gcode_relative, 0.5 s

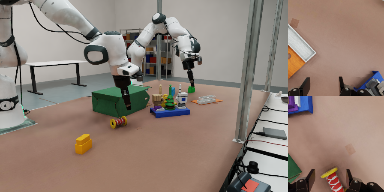R 497 -174 114, -2 29 -96, 71 -67 -22, 59. L 598 388 139, 33 -14 -93, 33 -91 26, 54. Camera 1120 -907 397, -57 79 -24, 81 58 0

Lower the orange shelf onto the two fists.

T1 G91 G1 X5.1 Y-53.5 Z2.8 A-1.4 B-2.6 C12.7 S59.7
T2 G91 G1 X11.1 Y39.1 Z-8.1 A1.1 B6.4 C10.9 S54.4
